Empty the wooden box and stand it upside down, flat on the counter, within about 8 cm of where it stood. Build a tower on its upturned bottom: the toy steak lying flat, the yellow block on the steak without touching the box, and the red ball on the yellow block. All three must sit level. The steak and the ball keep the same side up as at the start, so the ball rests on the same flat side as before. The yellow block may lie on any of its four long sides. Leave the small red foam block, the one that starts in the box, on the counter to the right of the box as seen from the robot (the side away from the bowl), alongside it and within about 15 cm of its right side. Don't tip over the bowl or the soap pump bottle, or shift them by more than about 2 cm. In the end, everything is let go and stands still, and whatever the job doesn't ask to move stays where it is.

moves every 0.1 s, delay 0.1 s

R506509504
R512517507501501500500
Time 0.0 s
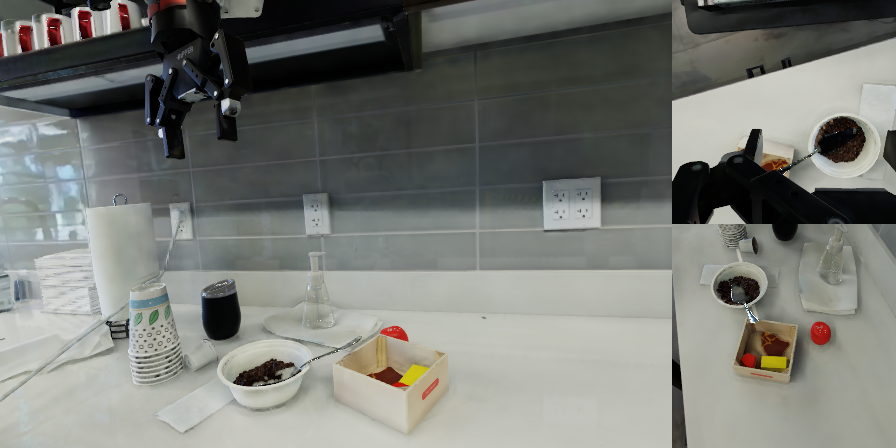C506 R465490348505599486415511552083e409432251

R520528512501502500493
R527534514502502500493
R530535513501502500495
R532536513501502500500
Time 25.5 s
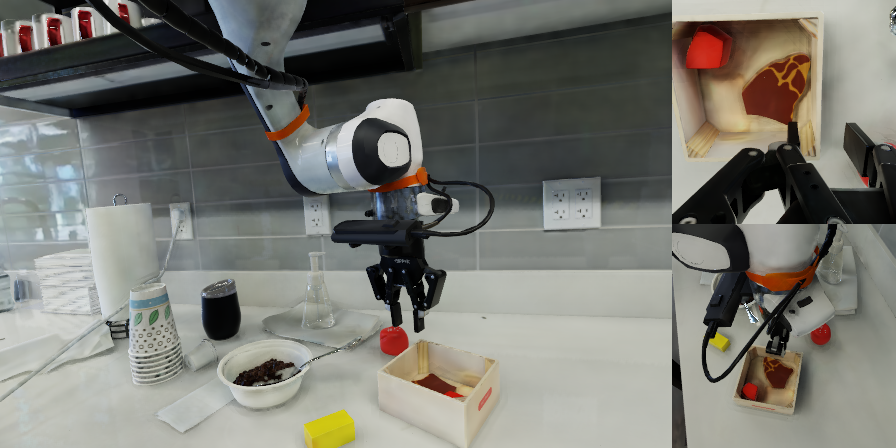C506 R528559389503600498428504569035e457425322

R500508514502497504487
R497507513502497504487
R496508512502497503491
R495509512502497503500
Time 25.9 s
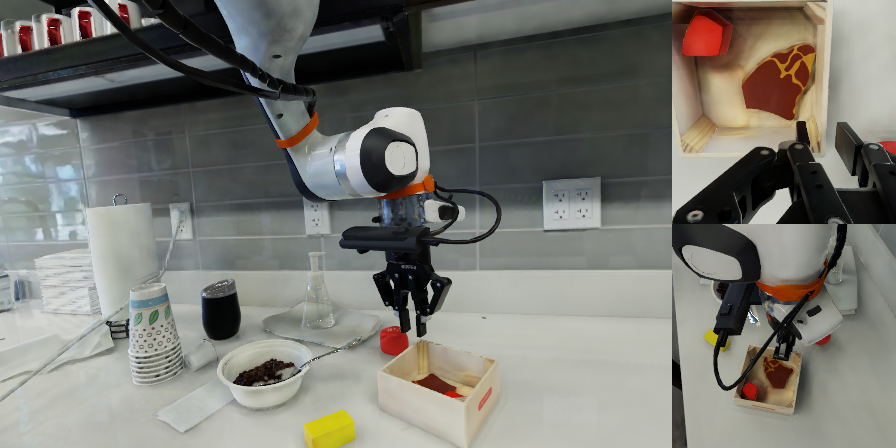C506 R529561390502600498427503568022e459427324

R495509512503497503500
R495506511503498503500
R496503510503498503500
R495501510502498503500
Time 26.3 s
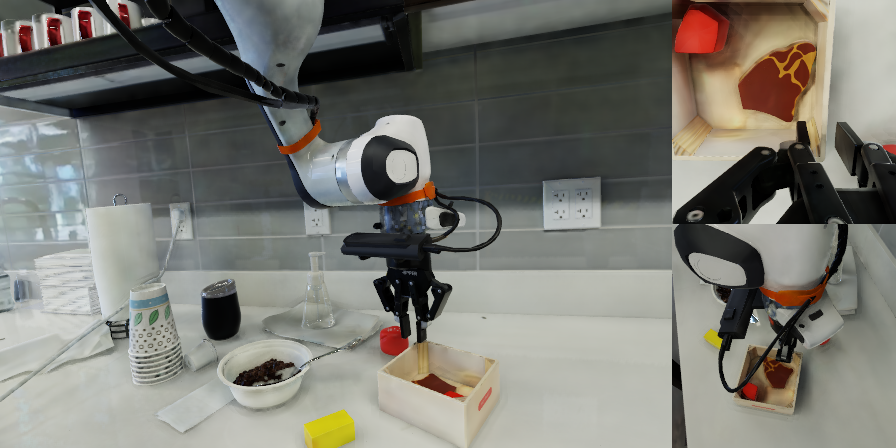C506 R529564391502600498426503567022e460428325

R495499510502499502500
R494499510502499502500
R493499509502499503500
R494500508502499502500
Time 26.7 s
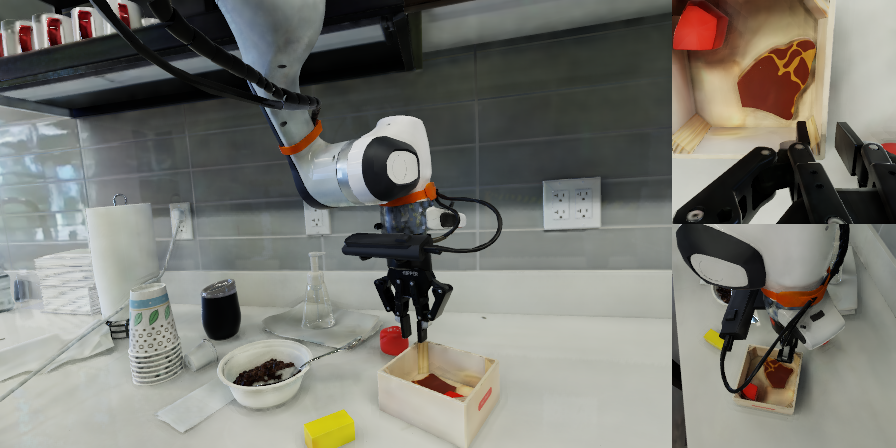C506 R528563392501600499426502567022e460428326

R496500504
R498500501
hold
hold
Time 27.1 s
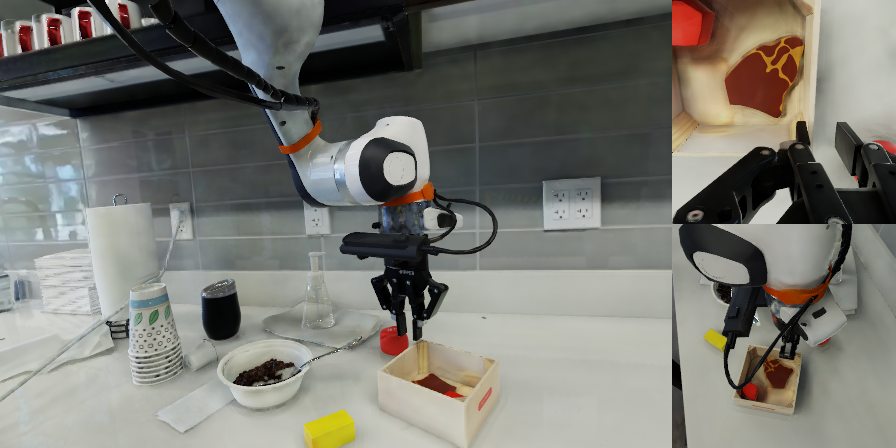C506 R528563393500600500425500567022e460428326

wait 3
R501507502
R502514503
R502522505
R503529507
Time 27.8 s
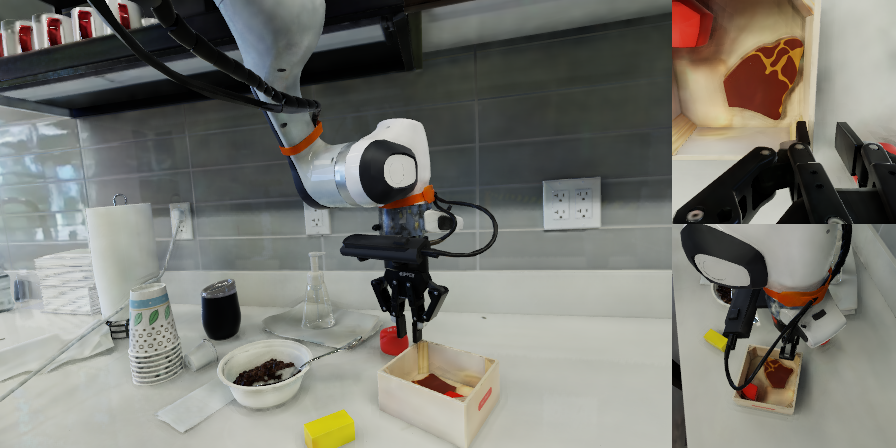C506 R527566393500600499425500567022e461429327

R503531507
R503532507
R503527505
R503522504
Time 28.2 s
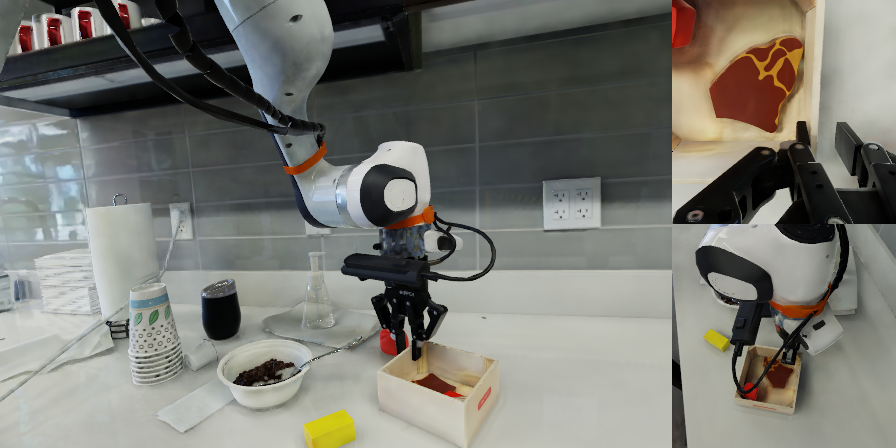C506 R527575394499600499425500567022e464433332

R503518503
R503516503
R499509497
R494502492
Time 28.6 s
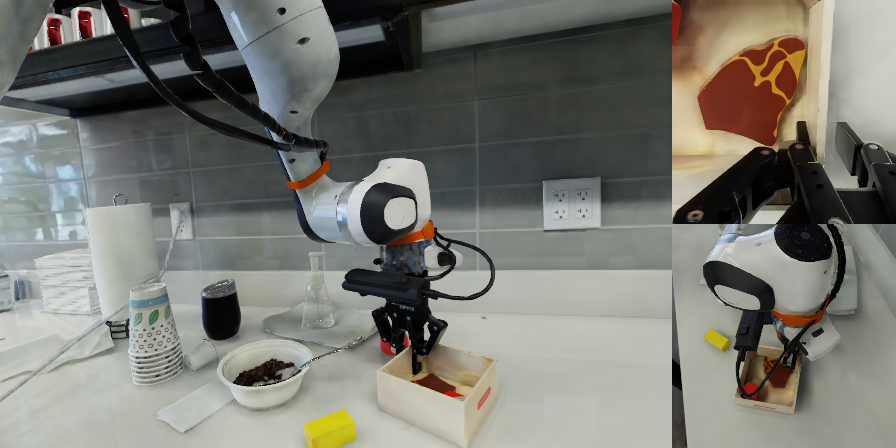C506 R527580394499600499425500567022e466435334

R490498487
R487496483
R491497485501504499500
R497499488501508500500
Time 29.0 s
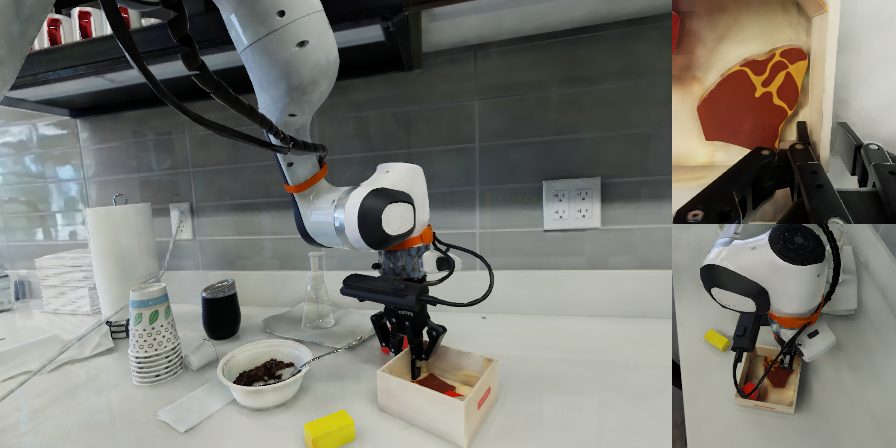C506 R526580392499600499426500567022e466435334

R504500493501516499511
R509500496500522499511
R512501499500526499519
R514502503500528499511
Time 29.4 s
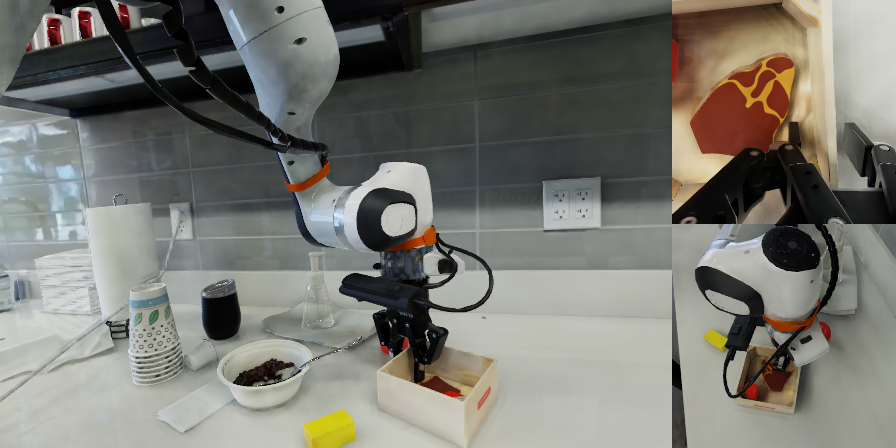C506 R527580391499600500438499579034e466435334

R516503506499529499511
R517504507498529499500
R515503506498525499512
R512501505498521499512
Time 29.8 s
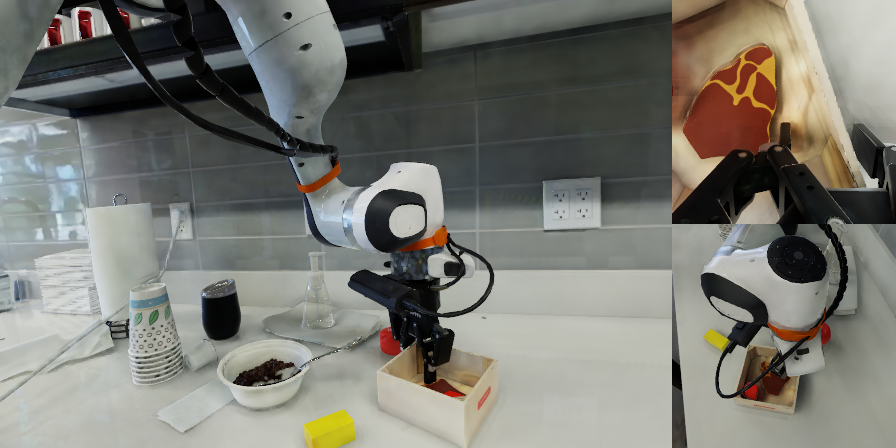C506 R532581393499600502461498592048e467437335

R508500503498514499509
R504499501498509500500
R499490499498505500500
R495480498498504500500
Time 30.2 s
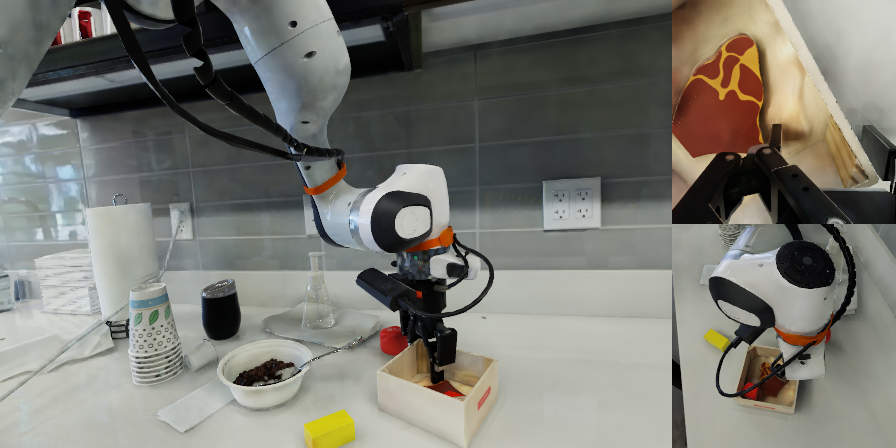C506 R535581394500600502471498596057e467438336

R494465497498503500500
R493451496498502500500
R493445493497507503500
R494444490497511505500
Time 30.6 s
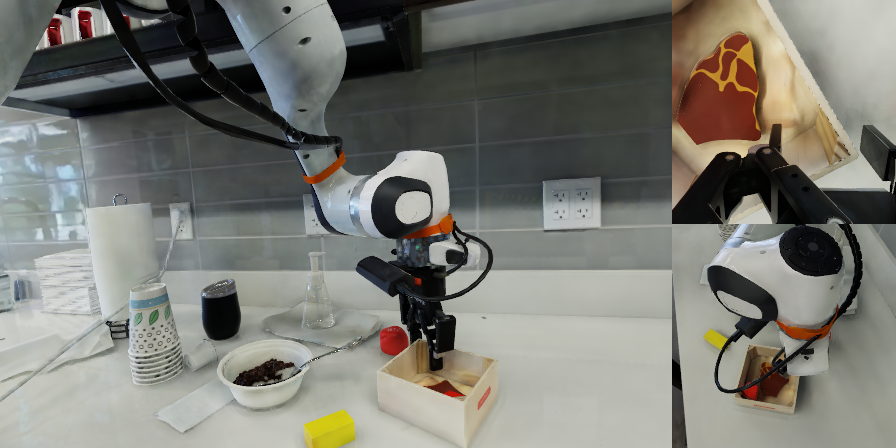C506 R534572395498600502473497596057e465435334

R496460478496517508509
R498476468496520509509
R498491463496520510506
R497499465497518509500
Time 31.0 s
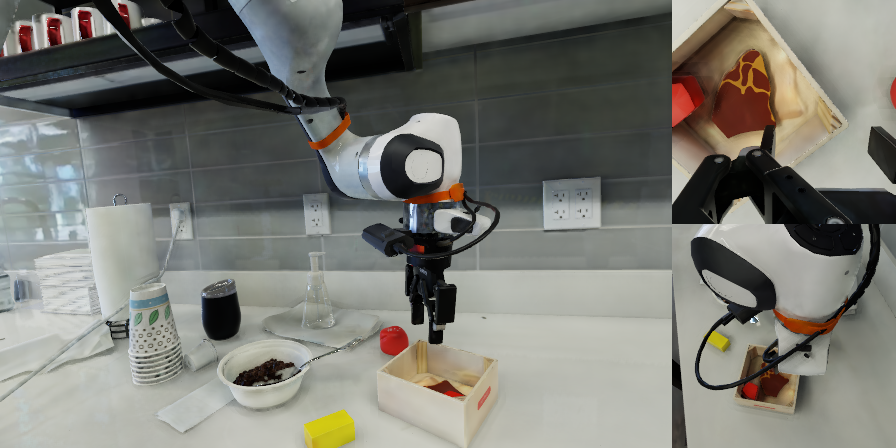C506 R534563389490600501489498599066e463431329

R495501470498516508500
R493501475498513506500
R492500482498510504500
R492500485498508503507
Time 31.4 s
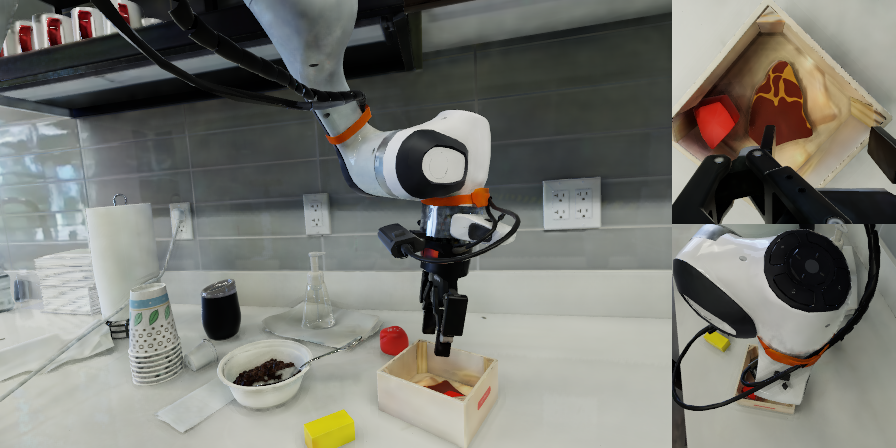C506 R535565383484599502501498600066e465431327

R491499486498507503507
R492500485498507503506
R493500484498507504500
R493500483498508504500
